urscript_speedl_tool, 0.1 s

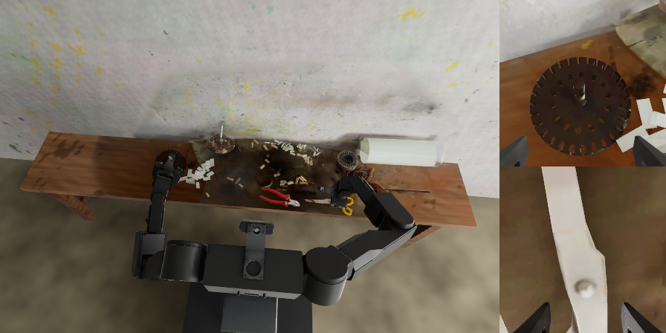R 420 1311 566, -4 100 0, 22 1 97, 47. L -350 1164 667, -8 59 80, 93 33 -14, 70. Camera 1327, 1 87 50, 100 -1 0

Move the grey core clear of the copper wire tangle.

speedl(in_tool([0.014, 0.012, -0.179, 0.04, 0.05, 0.20]), a=5) # right
rq_move(132) # right
speedl(in_tool([0.000, 0.000, 0.000, 0.00, 0.00, 0.00]), a=5) # left
rq_move(77) # left
